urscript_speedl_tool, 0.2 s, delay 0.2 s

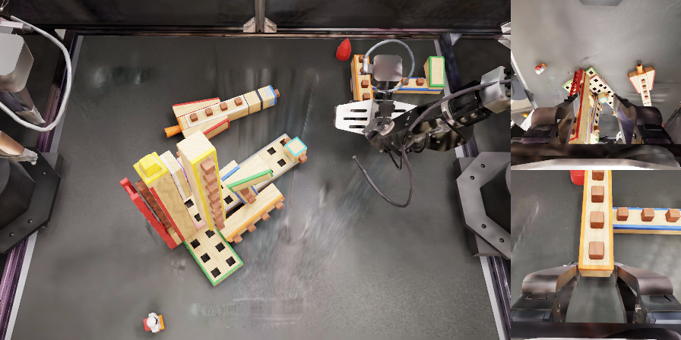R 224 704 458, 1 70 71, 100 -1 -1, 31. L -279 443 246, 32 95 0, -1 0 100, 44. Camera 729, 0 91 41, 100 0 0

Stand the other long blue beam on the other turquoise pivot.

speedl(in_tool([0.107, -0.155, -0.094, 0.06, -0.12, -0.25]), a=5) # right
rq_move(255) # right
speedl(in_tool([0.000, 0.000, 0.000, 0.00, 0.00, 0.00]), a=5) # left
rq_move(92) # left
